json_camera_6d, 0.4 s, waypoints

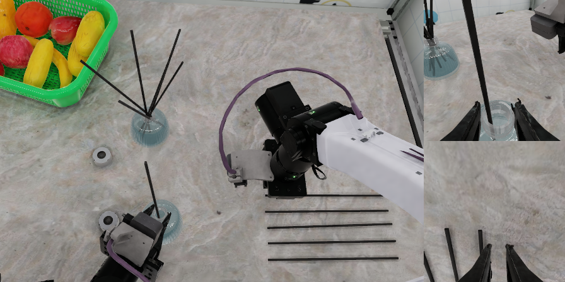R 115 78 728, -12 39 92, -2 -92 39, 13. L -91 127 640, 44 -66 61, 88 46 -13, 28. Camera 708, 9 -45 -89
{"right": {"position": [0.115, 0.078, 0.728], "rotation": [-0.993, -0.026, -0.116, -0.021, -0.922, 0.386], "gripper": 0.013}, "left": {"position": [-0.091, 0.127, 0.640], "rotation": [0.196, -0.593, -0.781, 0.877, 0.463, -0.131], "gripper": 0.028}}

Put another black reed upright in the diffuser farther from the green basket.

{"right": {"position": [0.122, 0.117, 0.747], "rotation": [-0.998, 0.009, -0.063, -0.040, -0.853, 0.520], "gripper": 0.027}, "left": {"position": [-0.091, 0.127, 0.640], "rotation": [0.197, -0.592, -0.781, 0.876, 0.464, -0.131], "gripper": 0.018}}
